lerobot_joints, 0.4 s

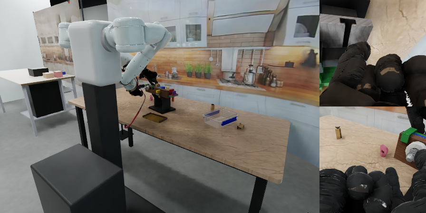R joints 3 -102 -50 -102 -104 -43 45, 413 110 166, 99 2 12, -10 -50 86, 38, tips -13 -125 195, -15 -175 194, 6 -121 124, 17 -127 123, 27 -118 106. L joints 11 -52 19 -65 40 -35 20, 523 82 161, -14 -31 -94, 52 -83 19, 0, tips 14 133 187, -3 142 192, 3 115 136, 20 117 137, 34 114 113. Camera -528 -766 485, 75 57 -34, 60 -80 0
{"right_j1.pos": 2.6, "right_j2.pos": -101.9, "right_j3.pos": -49.9, "right_j4.pos": -101.9, "right_j5.pos": -104.2, "right_j6.pos": -43.3, "right_j7.pos": 44.5, "right_grip.pos": 40, "right_thumb_x.pos": -13.0, "right_thumb_y.pos": -125.1, "right_thumb_z.pos": 194.5, "right_index_x.pos": -14.7, "right_index_y.pos": -175.2, "right_index_z.pos": 194.1, "right_middle_x.pos": 5.7, "right_middle_y.pos": -121.1, "right_middle_z.pos": 123.5, "right_ring_x.pos": 17.4, "right_ring_y.pos": -126.6, "right_ring_z.pos": 123.3, "right_little_x.pos": 27.3, "right_little_y.pos": -118.5, "right_little_z.pos": 105.6, "left_j1.pos": 10.5, "left_j2.pos": -52.1, "left_j3.pos": 18.9, "left_j4.pos": -64.8, "left_j5.pos": 40.2, "left_j6.pos": -34.8, "left_j7.pos": 19.7, "left_grip.pos": 0, "left_thumb_x.pos": 13.8, "left_thumb_y.pos": 132.6, "left_thumb_z.pos": 186.7, "left_index_x.pos": -3.3, "left_index_y.pos": 141.9, "left_index_z.pos": 191.9, "left_middle_x.pos": 3.2, "left_middle_y.pos": 114.8, "left_middle_z.pos": 136.1, "left_ring_x.pos": 20.3, "left_ring_y.pos": 117.0, "left_ring_z.pos": 137.0, "left_little_x.pos": 33.5, "left_little_y.pos": 113.8, "left_little_z.pos": 112.7}

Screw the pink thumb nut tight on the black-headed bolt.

{"right_j1.pos": 2.8, "right_j2.pos": -98.9, "right_j3.pos": -44.6, "right_j4.pos": -104.6, "right_j5.pos": -98.2, "right_j6.pos": -43.0, "right_j7.pos": 46.7, "right_grip.pos": 43, "right_thumb_x.pos": -12.9, "right_thumb_y.pos": -125.1, "right_thumb_z.pos": 194.5, "right_index_x.pos": -14.6, "right_index_y.pos": -175.0, "right_index_z.pos": 194.0, "right_middle_x.pos": 5.6, "right_middle_y.pos": -121.1, "right_middle_z.pos": 123.4, "right_ring_x.pos": 17.4, "right_ring_y.pos": -126.6, "right_ring_z.pos": 123.3, "right_little_x.pos": 27.3, "right_little_y.pos": -118.5, "right_little_z.pos": 105.6, "left_j1.pos": 9.3, "left_j2.pos": -52.4, "left_j3.pos": 18.5, "left_j4.pos": -62.9, "left_j5.pos": 38.3, "left_j6.pos": -35.4, "left_j7.pos": 16.8, "left_grip.pos": 0, "left_thumb_x.pos": 13.6, "left_thumb_y.pos": 132.5, "left_thumb_z.pos": 186.9, "left_index_x.pos": -3.3, "left_index_y.pos": 142.0, "left_index_z.pos": 192.0, "left_middle_x.pos": 3.1, "left_middle_y.pos": 114.8, "left_middle_z.pos": 136.0, "left_ring_x.pos": 20.3, "left_ring_y.pos": 117.0, "left_ring_z.pos": 137.0, "left_little_x.pos": 33.5, "left_little_y.pos": 113.8, "left_little_z.pos": 112.6}
